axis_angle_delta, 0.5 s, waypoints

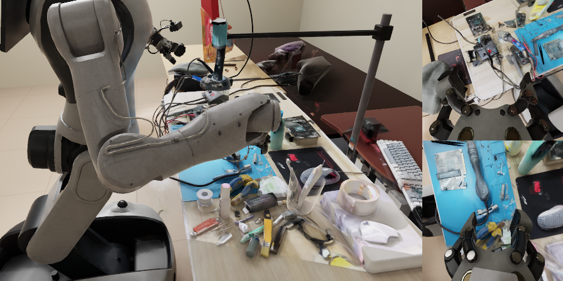R 387 -163 112, 17 65 -74, 97 -25 1, 76. L 257 450 212, 75 -30 -58, -40 -92 -3, 121. Camera 112 -942 618, 17 84 -51, 98 -20 0

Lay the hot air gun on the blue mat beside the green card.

right position: -2.3 6.3 -4.5; rotation: -0.30 0.08 0.95 14.9; gripper: 7.0
